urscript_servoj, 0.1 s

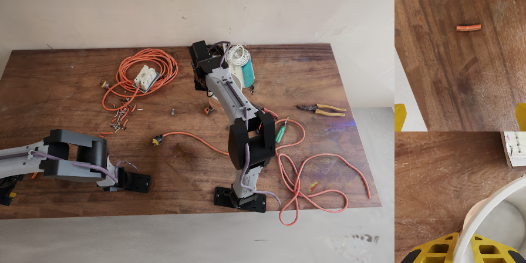R joints 29 109 95 -55 15 26, 406 -47 149, 43 -5 -90, 1 -100 5, 7. L joints 105 75 69 -66 8 21, -54 502 181, 4 33 -94, 99 -12 0, 94. Camera -46 -70 826, 35 5 -94, 16 -99 0
servoj([0.5143, 1.9034, 1.6588, -0.9612, 0.2560, 0.4471]) # right
rq_move(237) # right
servoj([1.8405, 1.3146, 1.2040, -1.1487, 0.1324, 0.3691]) # left
rq_move(0) # left

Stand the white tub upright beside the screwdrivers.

servoj([0.5865, 2.0271, 1.8366, -1.0281, 0.3380, 0.5430]) # right
rq_move(255) # right
servoj([1.8430, 1.3135, 1.2033, -1.1495, 0.1320, 0.3686]) # left
